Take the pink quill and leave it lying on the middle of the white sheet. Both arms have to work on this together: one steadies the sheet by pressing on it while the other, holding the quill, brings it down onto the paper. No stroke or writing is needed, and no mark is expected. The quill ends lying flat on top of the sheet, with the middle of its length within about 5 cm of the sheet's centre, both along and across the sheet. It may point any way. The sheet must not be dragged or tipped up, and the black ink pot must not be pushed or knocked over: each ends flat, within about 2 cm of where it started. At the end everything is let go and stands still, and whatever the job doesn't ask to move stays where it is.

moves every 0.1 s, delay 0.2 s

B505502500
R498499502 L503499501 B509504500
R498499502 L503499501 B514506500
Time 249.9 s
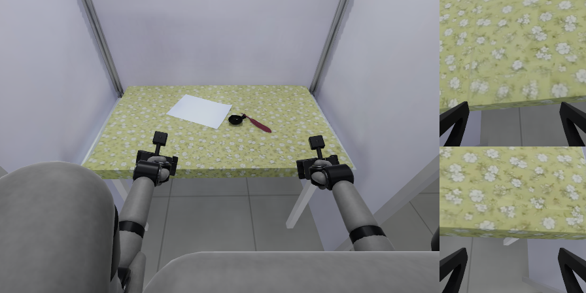C545 R592658386514567573597477502089e581602270 L448656386486566574597523498089e460602270

R498499501 L503499501 B517507500
R498499501 L503499501 B518508500
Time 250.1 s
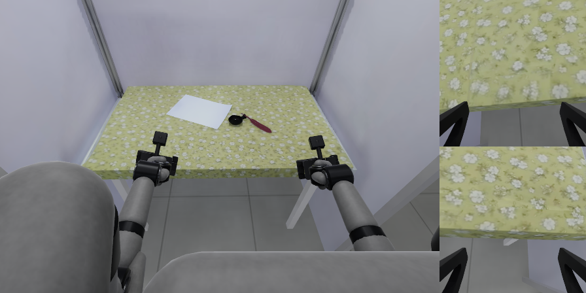C545 R592658386514567573597477502089e581602270 L448656386486566574597523498089e460602270

L502500501 B518508500
B518508500
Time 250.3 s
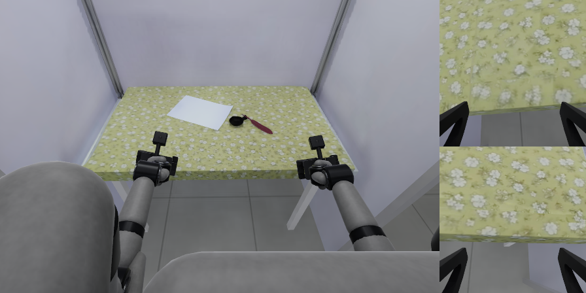C545 R592658386514567573597477502089e581602270 L448656386486566574597523498089e460602269

B518508500
B518508500
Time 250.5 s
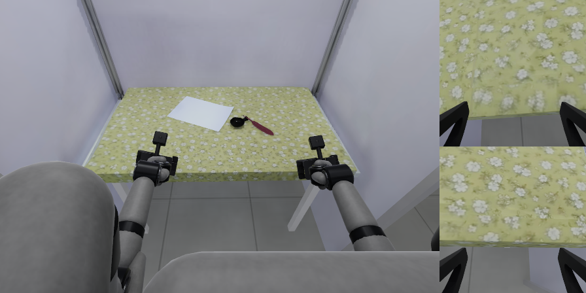C545 R592658386514567573597477502089e581602270 L448656386486566574597523498089e460602269

B518508500
B518507500
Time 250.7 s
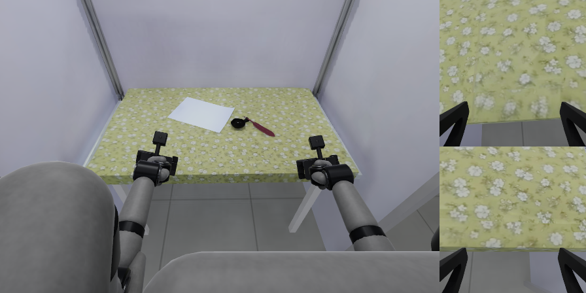C545 R592658386514567573597477502089e581602270 L448656386486566574597523498089e460602269

B518507500
B518507500
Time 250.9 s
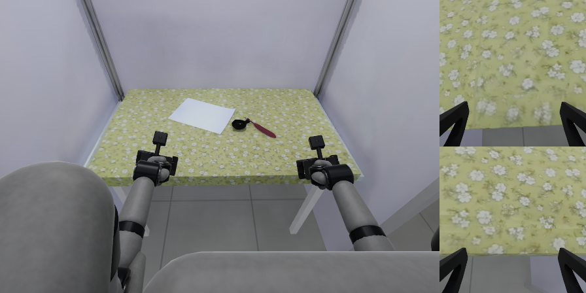C545 R592658386514567573597477502089e581602270 L448656386486566574597523498089e460602269

B518508500
B518508500
